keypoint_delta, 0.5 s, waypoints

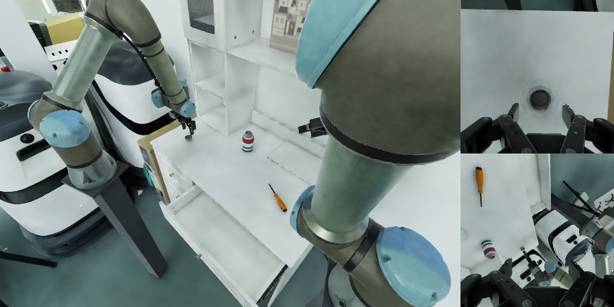R 236 436 545, -73 59 35, -68 -55 -48, 88. L -247 807 1021, 0 100 0, -71 0 70, 69. Camera 870, 0 70 72, 100 0 0

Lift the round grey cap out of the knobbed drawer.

R500500500497497498503502503 L498547499496500503503500496
